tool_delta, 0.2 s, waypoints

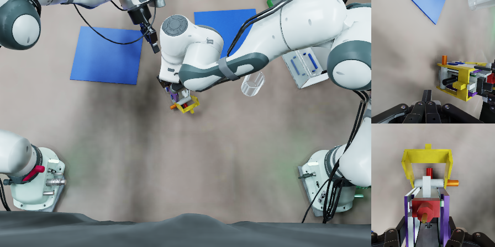R -24 1048 478, 0 100 -1, -87 -1 -49, 61. L -106 1058 624, 38 69 -61, 37 -72 -58, 0. Camera 1146, 1 96 29, 100 -1 0

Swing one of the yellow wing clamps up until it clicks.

R499499487501500527460 L495482494502499502501
